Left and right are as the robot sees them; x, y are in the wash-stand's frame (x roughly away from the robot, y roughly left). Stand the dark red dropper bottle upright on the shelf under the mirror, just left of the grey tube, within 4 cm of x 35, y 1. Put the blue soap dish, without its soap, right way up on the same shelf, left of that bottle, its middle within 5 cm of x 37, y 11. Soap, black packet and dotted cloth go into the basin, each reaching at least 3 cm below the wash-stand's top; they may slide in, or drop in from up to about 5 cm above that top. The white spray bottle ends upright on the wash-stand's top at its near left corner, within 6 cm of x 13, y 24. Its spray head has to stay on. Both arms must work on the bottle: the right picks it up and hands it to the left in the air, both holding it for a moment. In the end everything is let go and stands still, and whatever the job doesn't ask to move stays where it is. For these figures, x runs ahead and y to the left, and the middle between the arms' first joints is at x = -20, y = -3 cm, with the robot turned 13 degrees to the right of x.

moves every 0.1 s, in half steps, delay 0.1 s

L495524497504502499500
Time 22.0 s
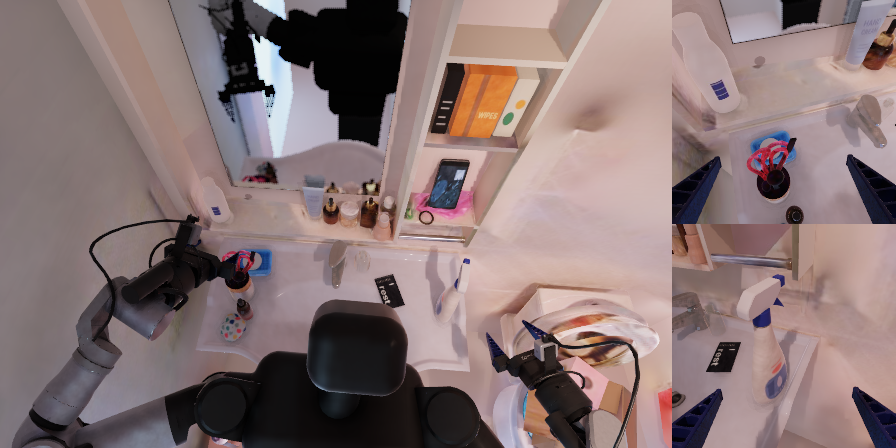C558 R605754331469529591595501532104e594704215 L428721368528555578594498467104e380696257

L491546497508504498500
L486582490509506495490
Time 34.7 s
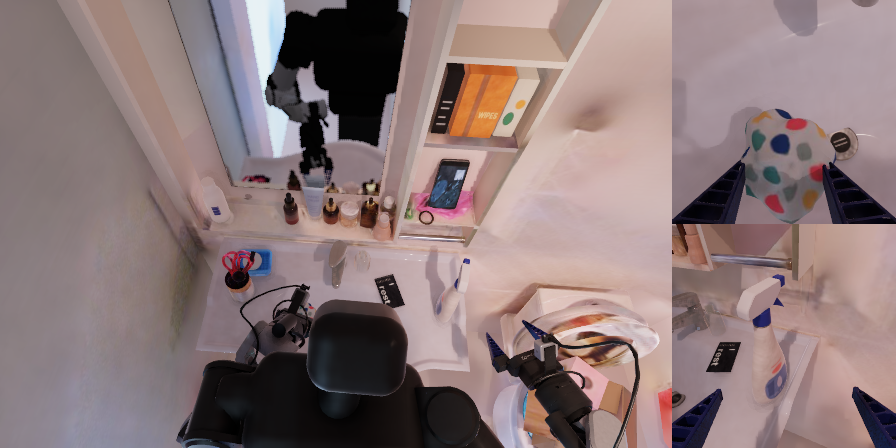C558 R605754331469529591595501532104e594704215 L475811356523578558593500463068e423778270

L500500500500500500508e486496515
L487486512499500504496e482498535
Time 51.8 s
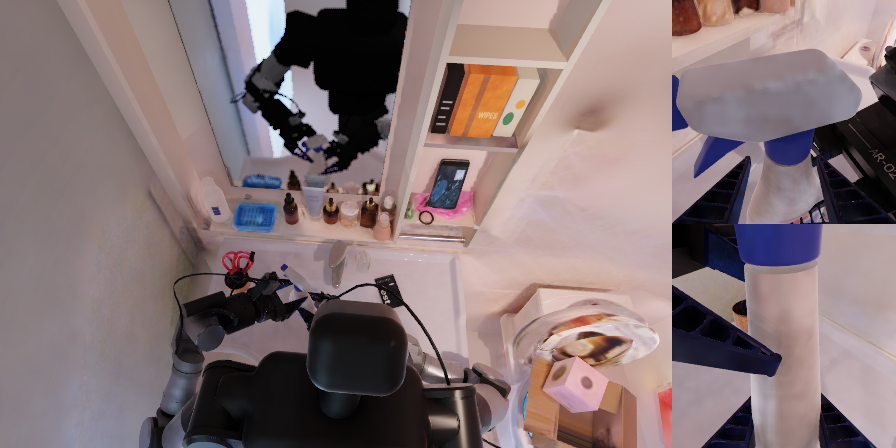C558 R471781359421521558559500581041e587767293 L477764358580534550553499415049e404768269

L501498502500500500473
L501496502500500500477
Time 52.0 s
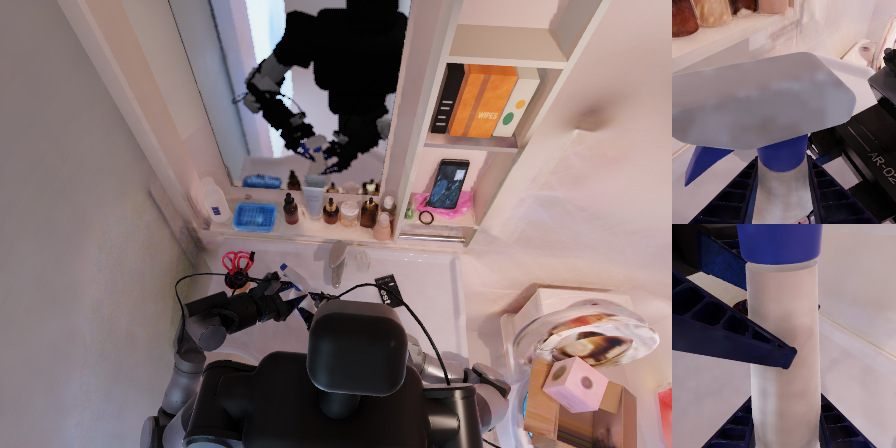C558 R471781359421521558559500581040e587768293 L477764358580534550553499415038e404768269

L501496502502500499478
L501496502502500499478
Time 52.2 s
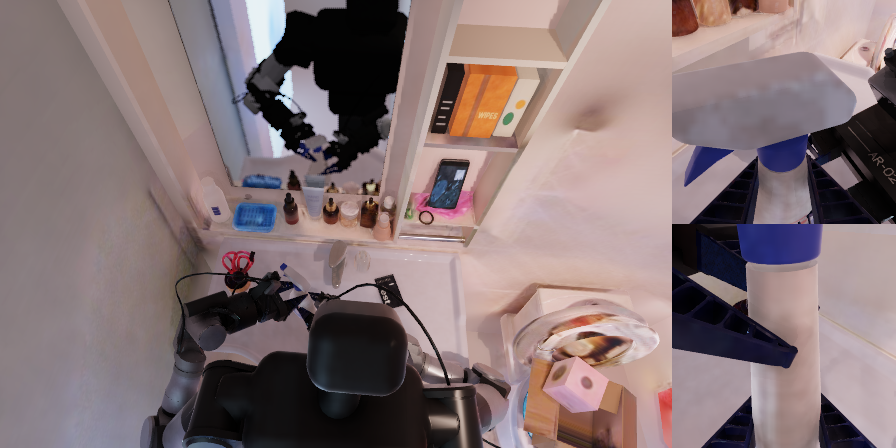C558 R471781359421521558559500581040e587768293 L477764358580535549553499415038e404768270

L501496502502500499478
L501496502
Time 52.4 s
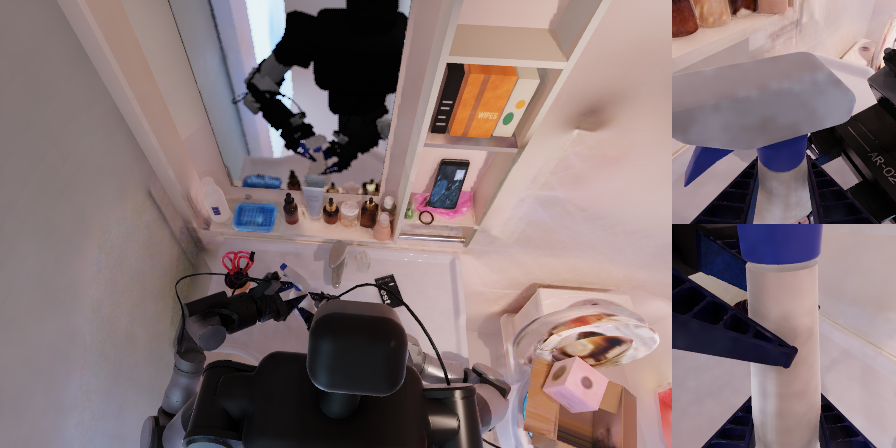C558 R471781359421521558559500581040e587768293 L477764358580534549553500415037e404768270

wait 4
R499500498500500500536
R499500498500500500536
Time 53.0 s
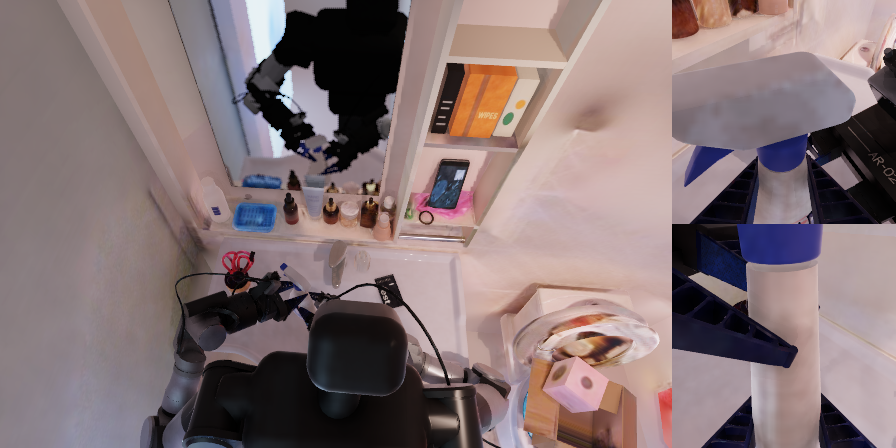C558 R471780359421520558559500581044e587768293 L477764359580534550553500415037e404768270

R500502500499500498527
R503506501499500498507
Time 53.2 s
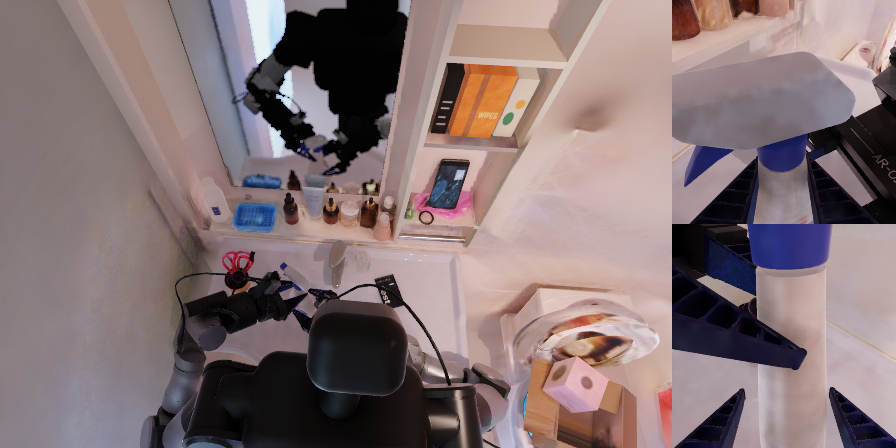C558 R470780359421520558559500581071e587768293 L477764359580534550553500415037e404768270

R521500487
R542496474
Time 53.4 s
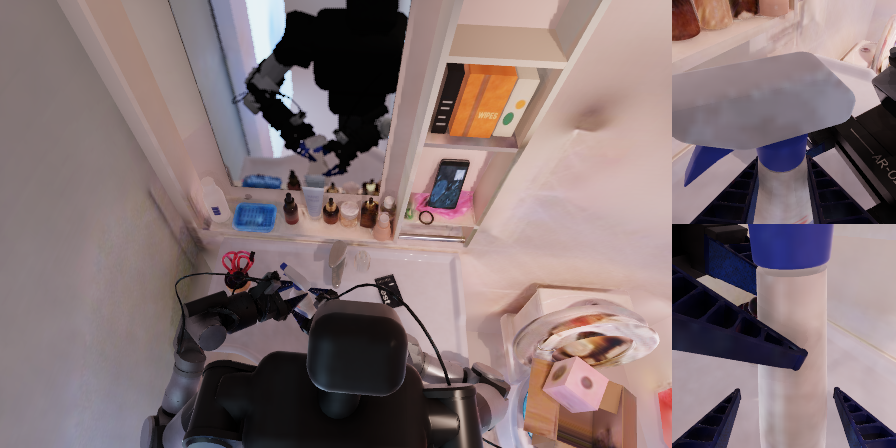C558 R471780358421521557559500581075e588767292 L477764359580534550553500415037e404768270

R563488459
R574484450
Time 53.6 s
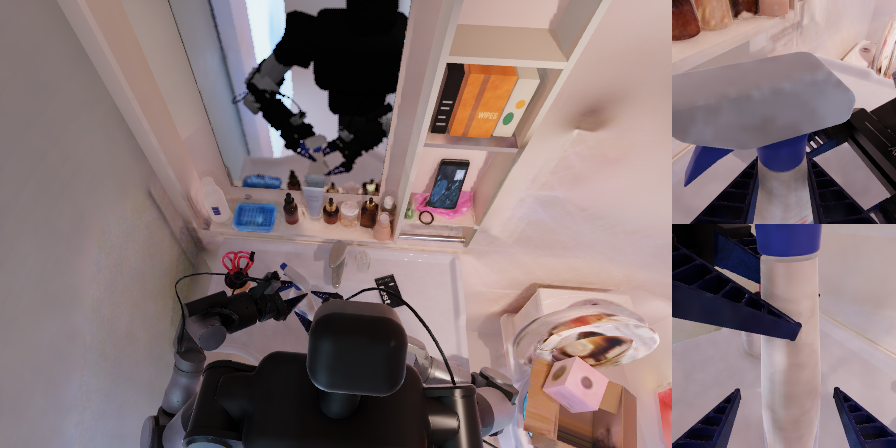C558 R476780355421521557559500581075e593765288 L477764359580534550553500415037e404768270

R590500478494512494495 L476500497500494500490
R599516515488524487495 L453498496499488498490
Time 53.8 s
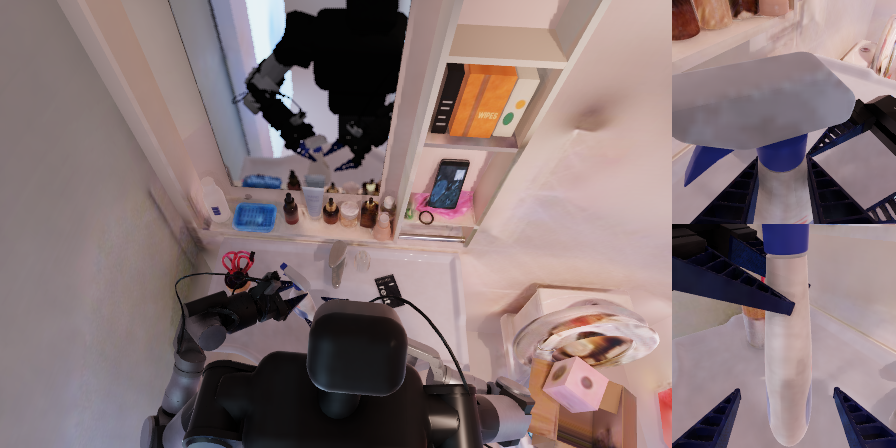C558 R484779351422522558560500580074e599761282 L477764358580534550553500415037e404768269

R607532542482538483489 L419498496499480498490
R609542554479546481492 L400496494499474498490
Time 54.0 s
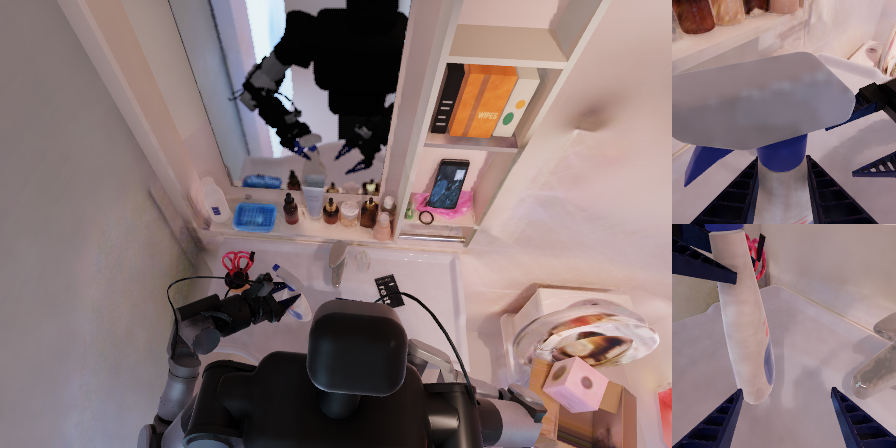C558 R495782353430530565568500573069e603759278 L471763358577533554557500418037e404767264

R609544554478552484487 L382496493500468500490
R612546549476556484491 L375496489500464500490
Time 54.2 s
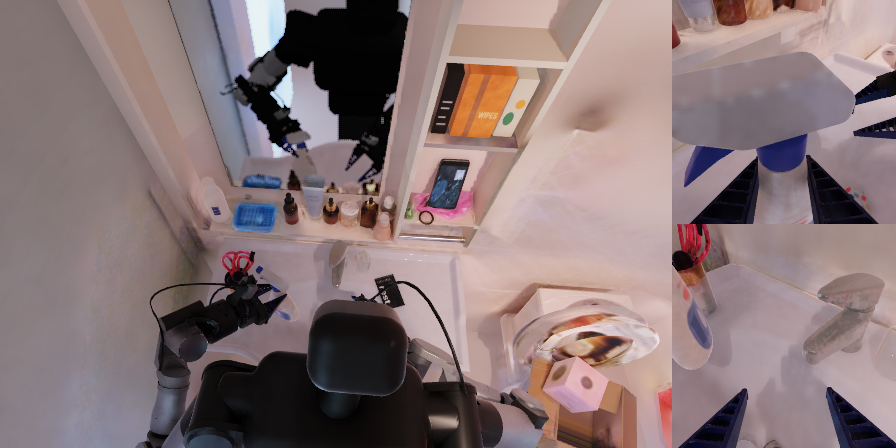C558 R507787359445540573580501560062e602760276 L460763357572533561565499424037e405765256

R607548536475560487486 L370500486498462501490
R606546530476564491490 L369506482498460501490
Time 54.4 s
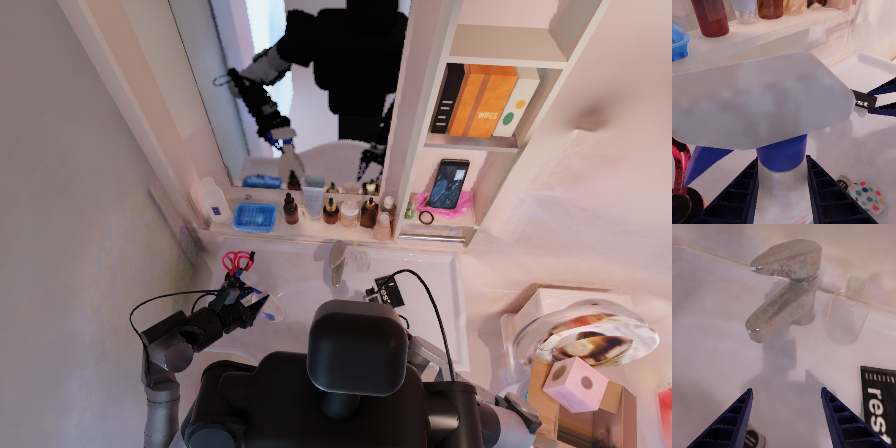C558 R518792364463549579591500542053e598764275 L447762356564533570574500433037e408762248

R594548527475560495488 L384516484498464501490
R585546530477554494492 L397526486498468501490e531480453
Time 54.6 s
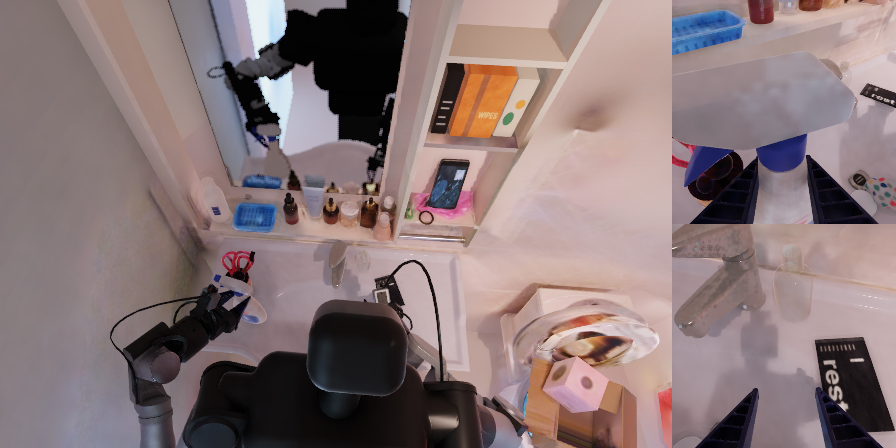C558 R529797366483557580598501520045e591769275 L435763354554533578582500443037e411760242

R566532530482540497492 L428530491498478501490e523486466
R549524524485528500495 L451534492498484501490
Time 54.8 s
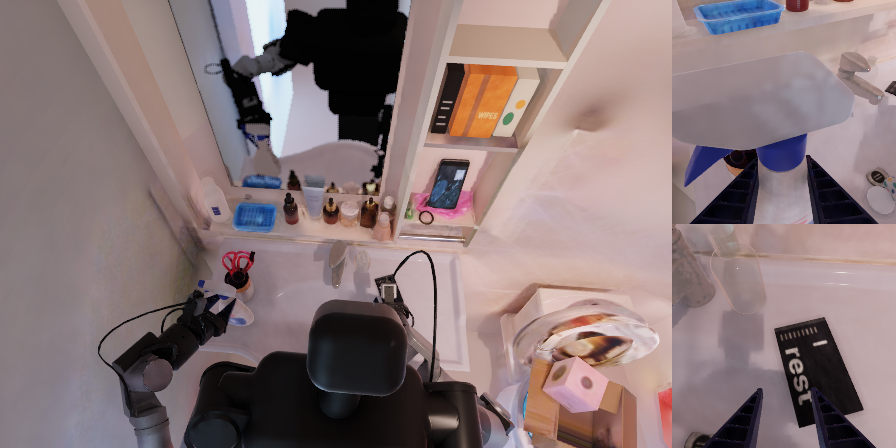C558 R535800368496562578600500506040e586772277 L427765354547533582587500450037e414759238

R528512514494516500500 L477532494499492498490
R510504505 L489530497
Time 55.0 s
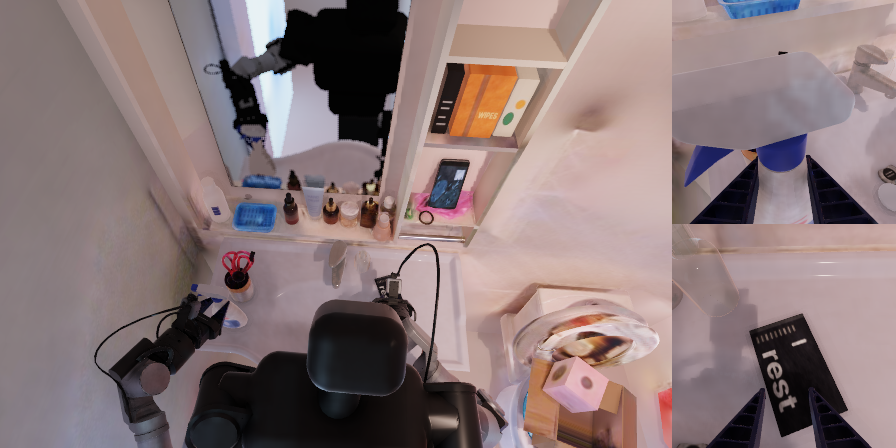C558 R541803371504566575600500494036e583773280 L421769353542534584590501455037e416759236

L497518499e500494494
L502506499e496492495
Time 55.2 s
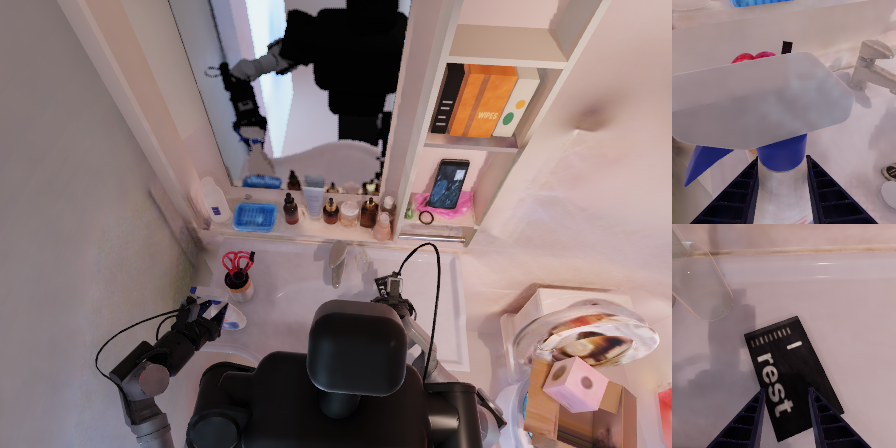C558 R541803371505566575600500493036e582773280 L420771353541534585590500456037e417759236

hold
hold
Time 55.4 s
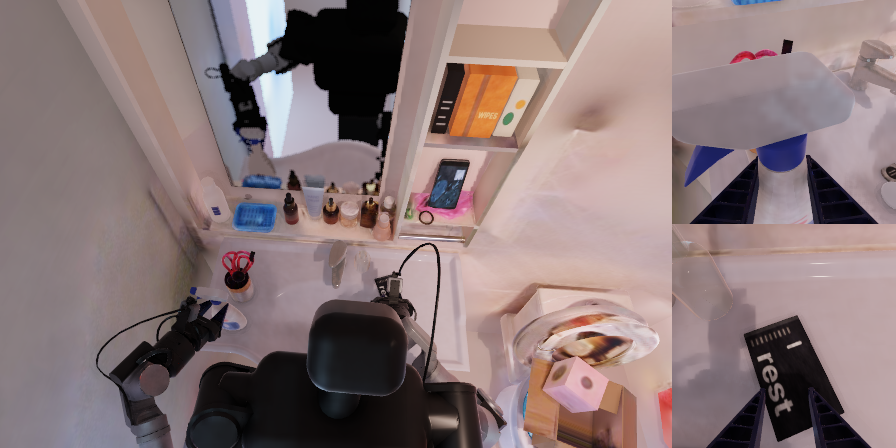C558 R541803371505566575600500493036e582773280 L420771353541534585590500456037e417759235

hold
R503506524497512499509 L502500499500500500528
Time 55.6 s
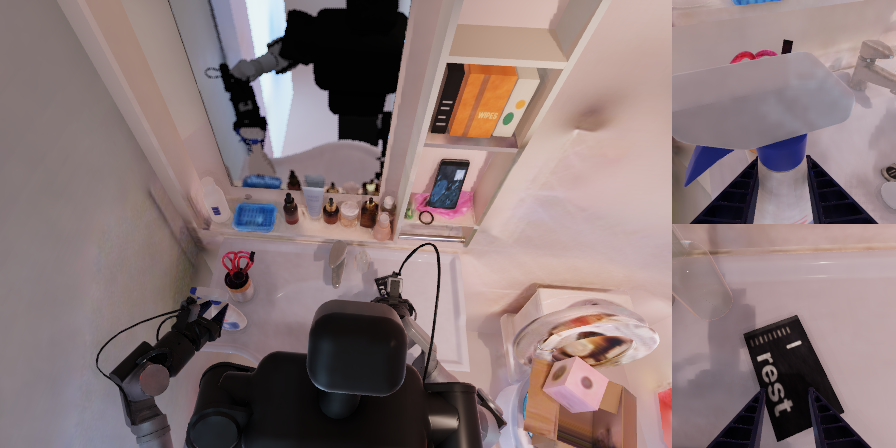C558 R542803371505566575600500493036e582773280 L420771353541534585590500456037e417759235

R509510548497524499509 L500500500500500500528
R509510575500534500520 L499502498498500501521
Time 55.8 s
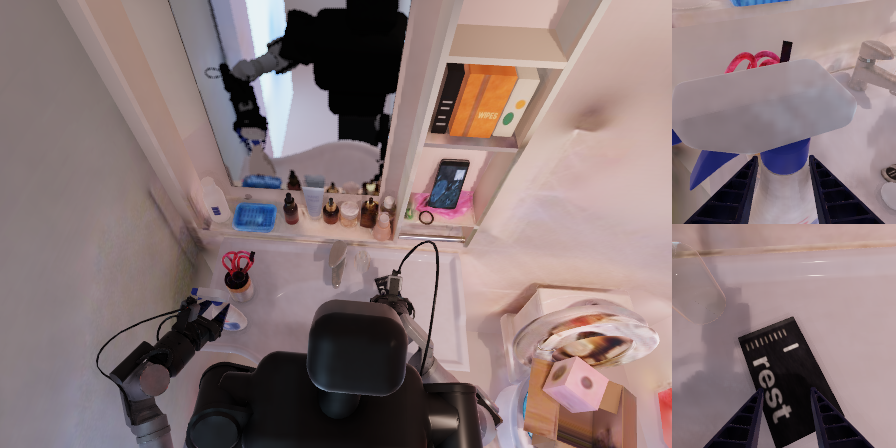C558 R542804374510567573599499487041e579774283 L421771353541533585590500456052e417759235

R514516586500542500516 L499504498498500501505
R510518572500534500515 L490498480
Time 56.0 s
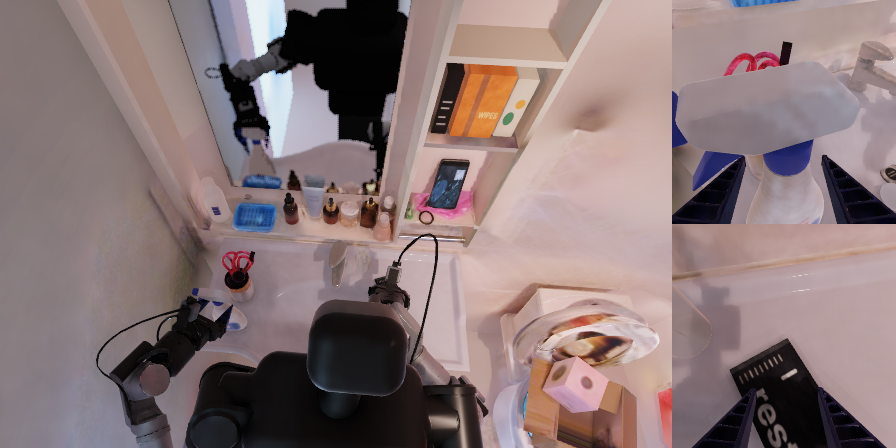C558 R543806382520567571596500474054e572775290 L421771353541534585590500456064e417758235

R509522550500524500508 L482490464e506476473
R503526524500514500500 L469486447e514470464
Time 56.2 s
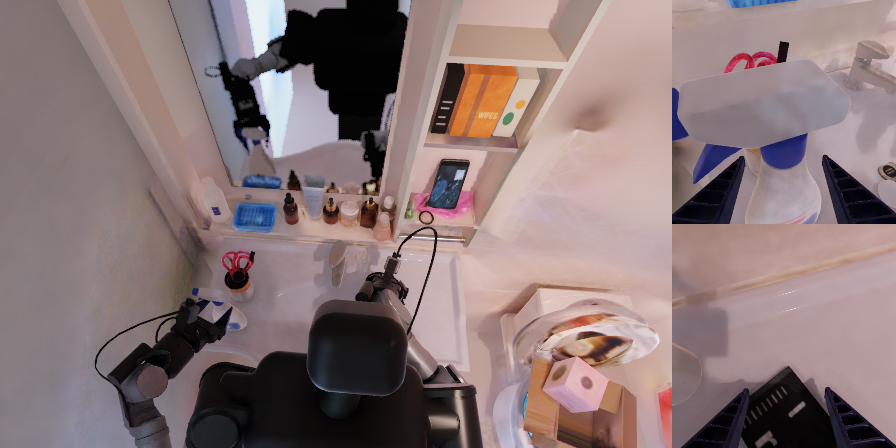C558 R544808389528567569593500463063e565775295 L420770350542534584590500455064e418757233

R497530505e512492513 L464486440
R485520478e520496502 L467488447
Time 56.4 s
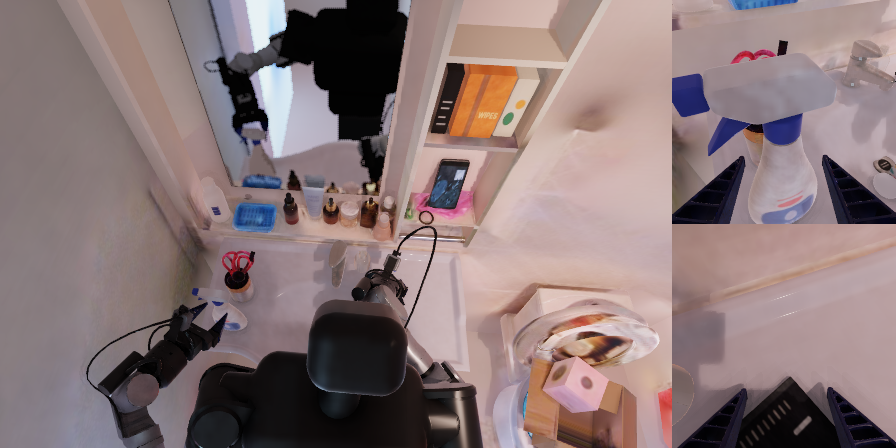C558 R544810391530567568591500459065e563774297 L417768345542534584589500455064e419754230

R475508462 L474490458
R466508450 L487496477
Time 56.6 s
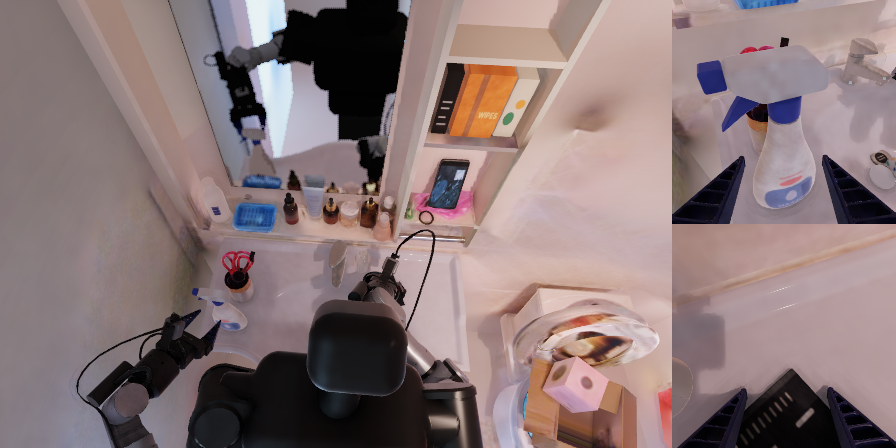C558 R543811389531566568591500459065e565774297 L415767340542534584590500456065e421752227

R465508448 L491502492e511516507
R465510448 Le510522512
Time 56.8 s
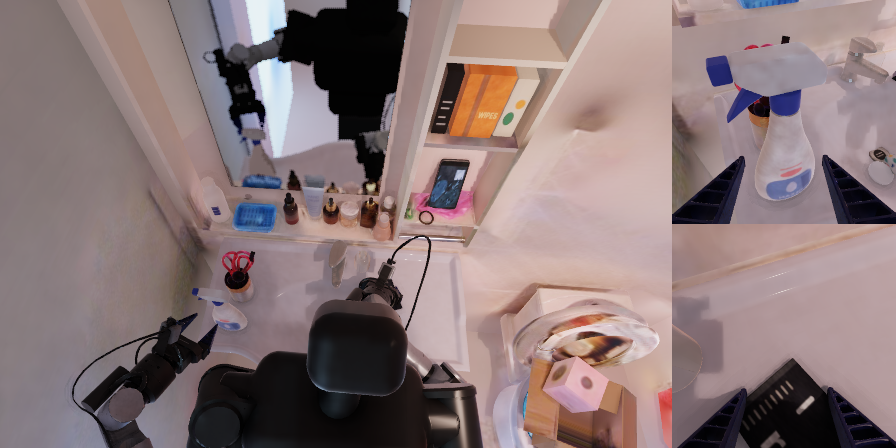C558 R540811384531566568591500459065e564775295 L414767338542534584590500456065e422752227

R465512448e495506483
R465516448498496501500e498506482
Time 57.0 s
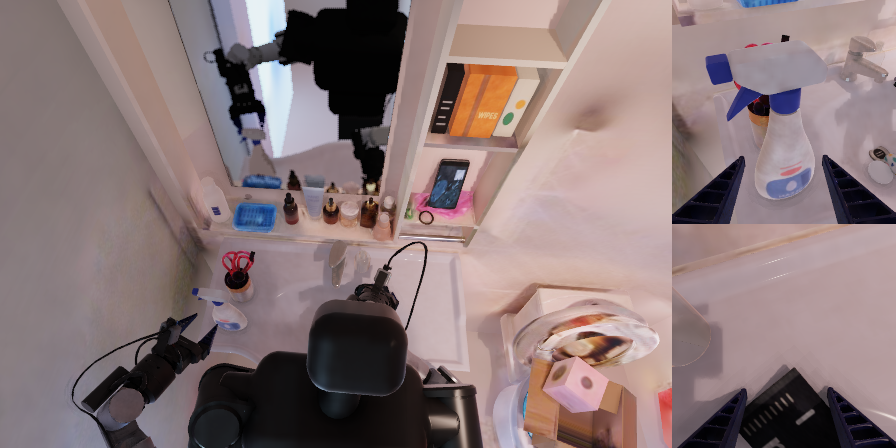C558 R537812379531566568591500459065e563776293 L414767338542534584590500456065e422754228

R467518447
R475494462502476499500
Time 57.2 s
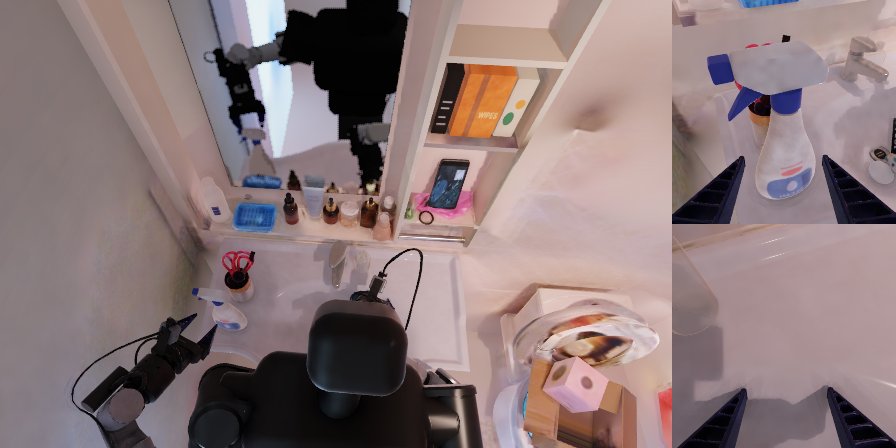C558 R533814374530567568592500460065e563777291 L413767338541534584590500456065e422754228

R477474474504458501500
R485458478509442501500 Le507516510
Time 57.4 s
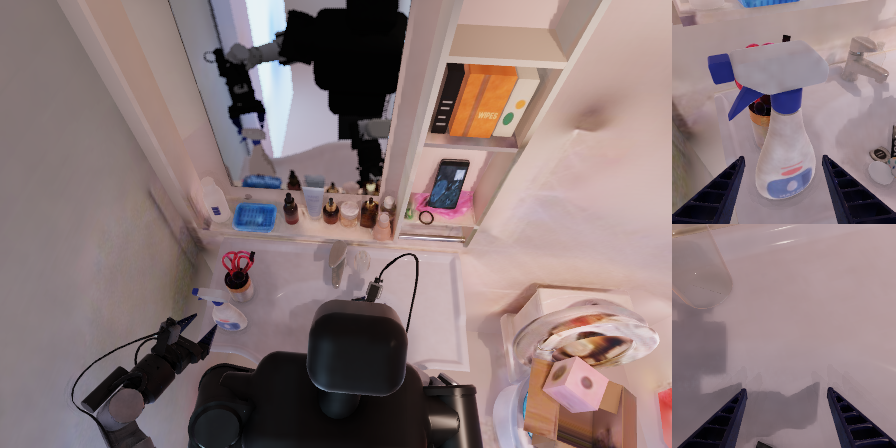C558 R531813370523566572595500470065e567776288 L413767338541534584590500456065e423754228

R479450473511430501500 Le507516510
R483448472511434501505e620448467
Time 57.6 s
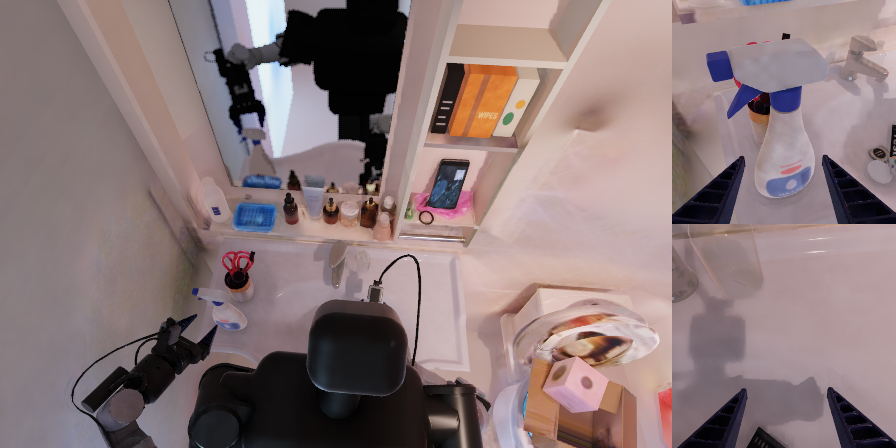C558 R529809368505564577600500493065e579774285 L413767338541534584590500456065e423755229

R481452472509440501505e607438473
R488462483507456502500
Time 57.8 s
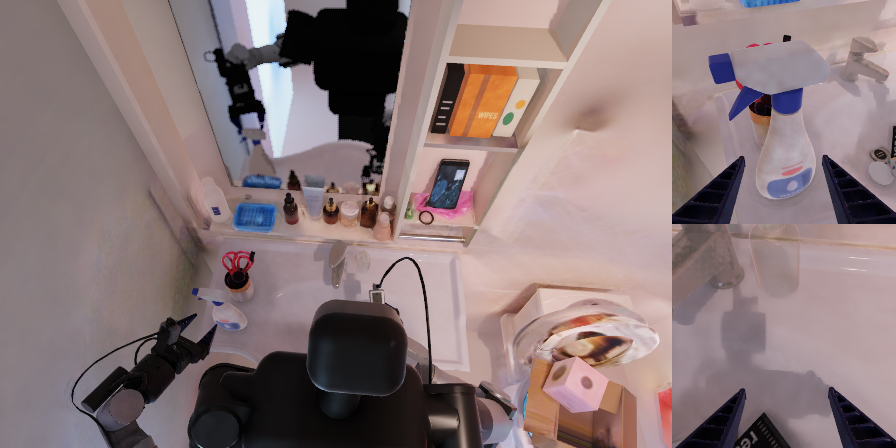C558 R526804365486561578598500517068e591768282 L413767338541534585590500456065e423755229

R495470489506468500500
R496482495504484499500
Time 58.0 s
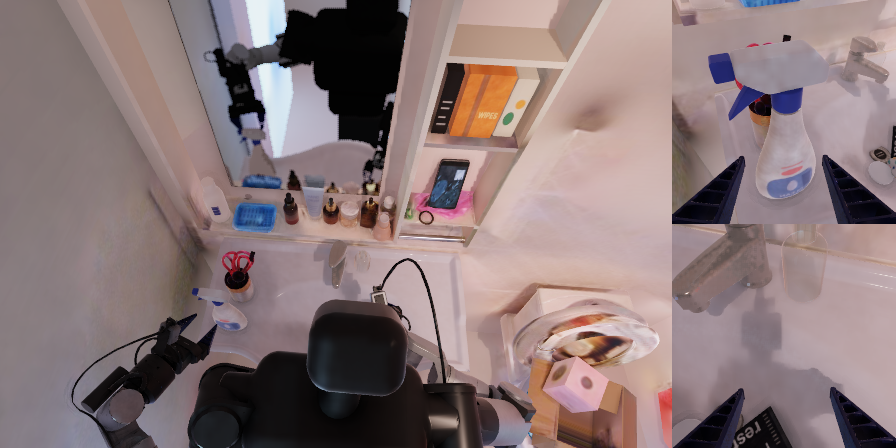C558 R525801363475560576595500532069e599762281 L413767338541534584590500456065e423756229

R501492502
R499496503
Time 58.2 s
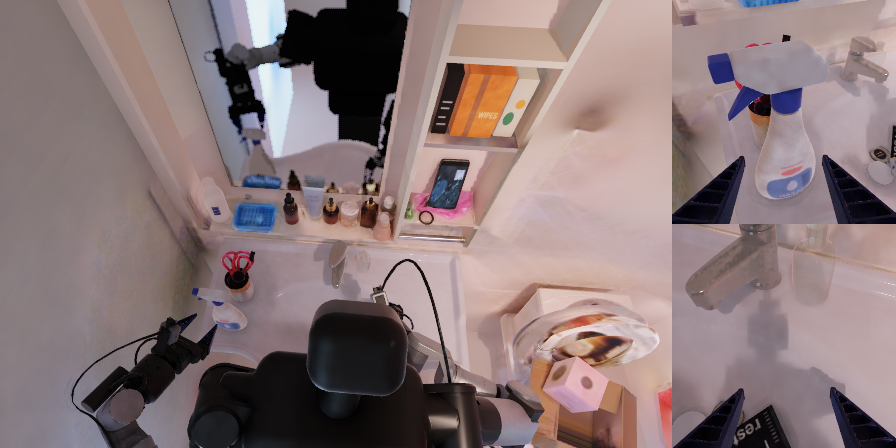C558 R525800363472559575594499535069e601760281 L413767338541534584590500456065e423756229

hold
hold
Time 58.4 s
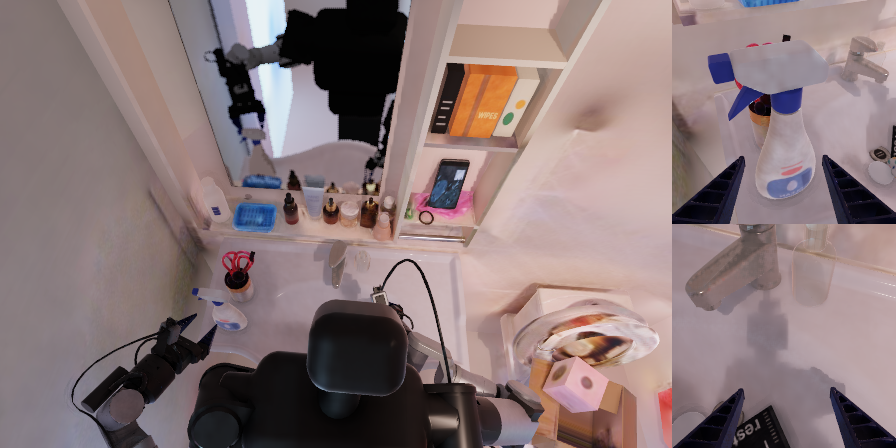C558 R525800363472559575594499535069e601760281 L413767338541534584590500456065e423756229

hold
hold
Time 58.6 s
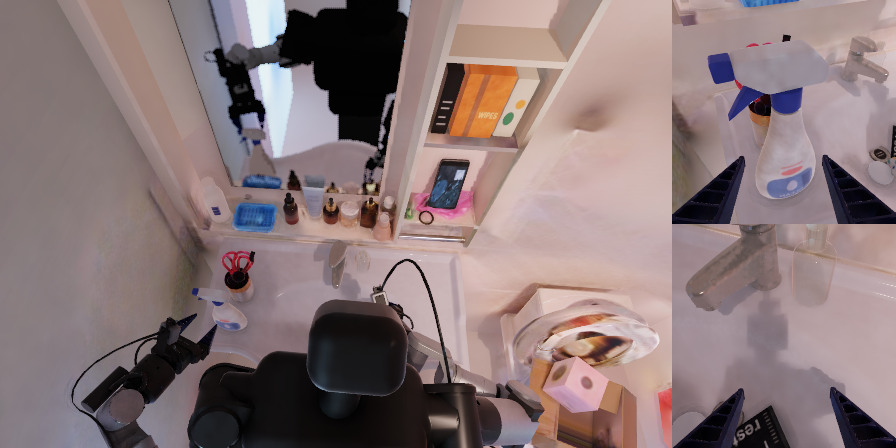C558 R525800363472559576593499536069e601760281 L413767338541534584590500456065e423756229

hold
hold
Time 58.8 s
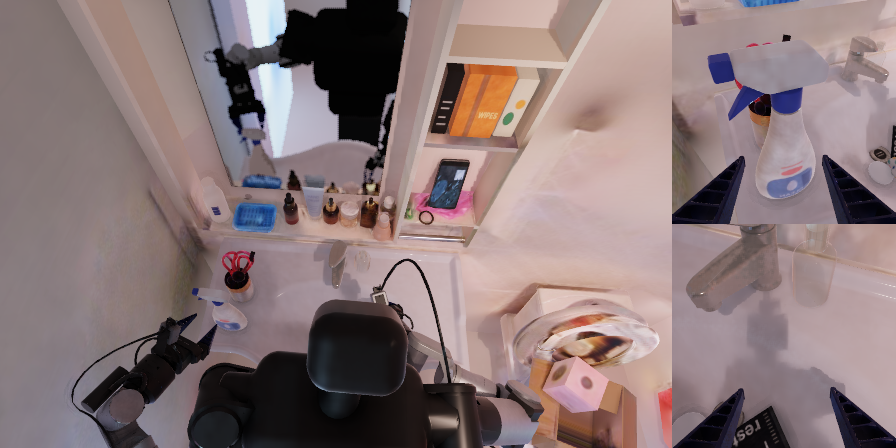C558 R525800363472559576593499536069e601760281 L413767338541534584590500456065e423756229

hold
hold
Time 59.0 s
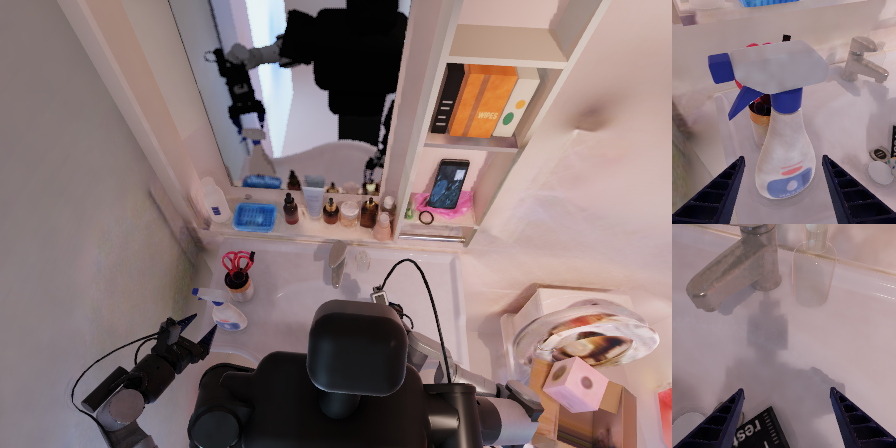C558 R525799363472559576593499536069e601760281 L413767338541534584590500456065e423756229

hold
hold
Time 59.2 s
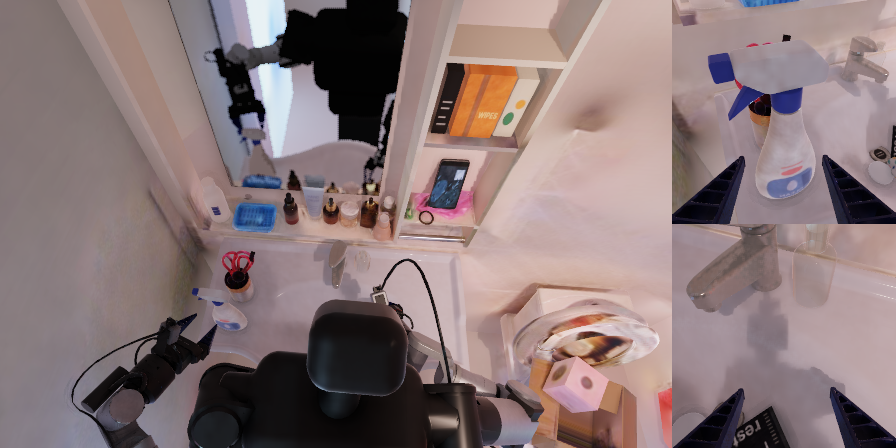C558 R525799363472559576593499536069e601760281 L413767338541534584590500456065e423756229

hold
hold
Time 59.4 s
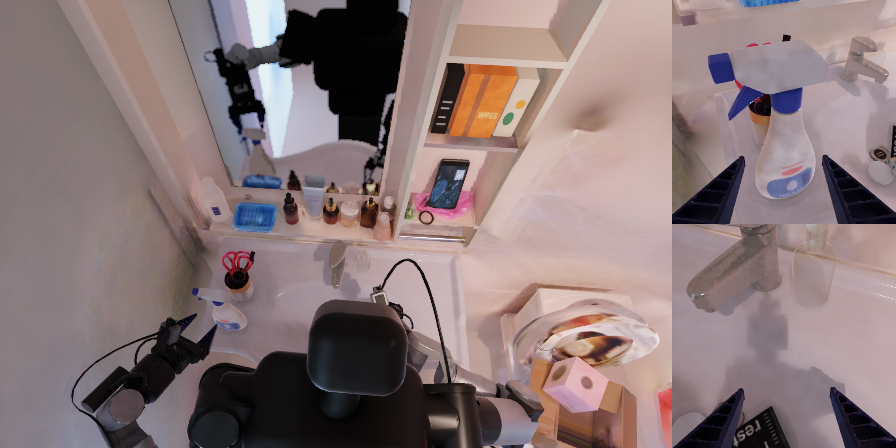C558 R525799363472559576593499536069e601760281 L413767338541534584590500456065e423756229

done
